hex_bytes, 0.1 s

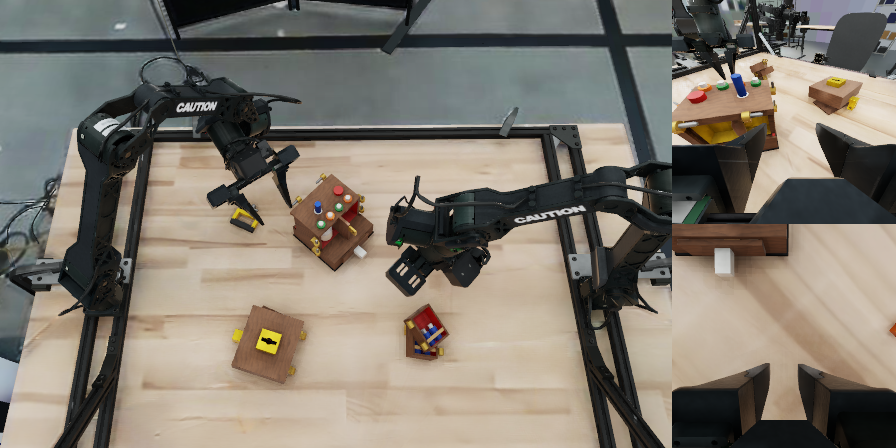R 141 960 377, -20 96 17, 68 1 74, 22. L -127 928 455, 52 43 -74, -82 -1 -58, 57. Camera 1022, -1 91 42, 100 1 0

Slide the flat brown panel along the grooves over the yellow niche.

800800800800800800B9381E8427FB7D27CB827445
